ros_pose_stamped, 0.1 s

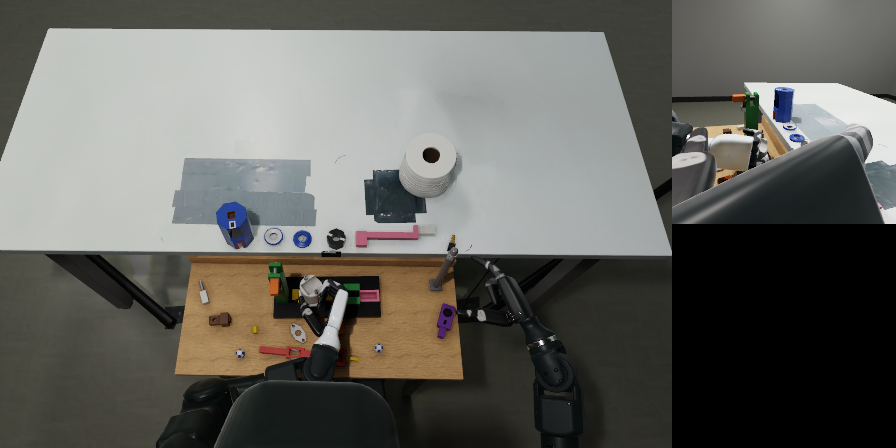R 422 -280 198, 30 95 2, 95 -30 8, 97, tips -13 46 193, -3 161 188, -19 101 133, -40 110 125, -61 122 120. L 460 36 -5, 55 64 -54, 68 -72 -16, 57, tips 62 79 160, 54 168 157, 50 112 118, 72 114 107, 94 120 97. Camera 77 -37 1145, 44 2 -90, 5 -100 0
right_pose: {position: {x: 0.4219, y: -0.2798, z: 0.1983}, orientation: {x: -0.547, y: -0.435, z: -0.593, w: 0.401}}
right_gripper: {position: 0.0970}
right_thumb: {thumb_x: -0.0126, thumb_y: 0.0464, thumb_z: 0.1931}
right_index: {index_x: -0.0034, index_y: 0.1609, index_z: 0.1876}
right_middle: {middle_x: -0.0186, middle_y: 0.1006, middle_z: 0.1334}
right_ring: {ring_x: -0.0400, ring_y: 0.1098, ring_z: 0.1254}
right_little: {little_x: -0.0608, little_y: 0.1222, little_z: 0.1201}
left_pose: {position: {x: 0.4599, y: 0.0364, z: -0.0053}, orientation: {x: -0.828, y: -0.287, z: -0.416, w: 0.241}}
left_gripper: {position: 0.0570}
left_thumb: {thumb_x: 0.0618, thumb_y: 0.0787, thumb_z: 0.1600}
left_index: {index_x: 0.0543, index_y: 0.1676, index_z: 0.1571}
left_middle: {middle_x: 0.0503, middle_y: 0.1120, middle_z: 0.1179}
left_ring: {ring_x: 0.0717, ring_y: 0.1141, ring_z: 0.1069}
left_little: {little_x: 0.0941, little_y: 0.1196, little_z: 0.0967}

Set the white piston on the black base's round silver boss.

right_pose: {position: {x: 0.4219, y: -0.2797, z: 0.1983}, orientation: {x: -0.547, y: -0.435, z: -0.593, w: 0.400}}
left_pose: {position: {x: 0.4590, y: 0.0354, z: -0.0107}, orientation: {x: -0.826, y: -0.290, z: -0.419, w: 0.239}}
left_gripper: {position: 0.0363}
left_thumb: {thumb_x: 0.0618, thumb_y: 0.0785, thumb_z: 0.1599}
left_index: {index_x: 0.0543, index_y: 0.1675, index_z: 0.1571}
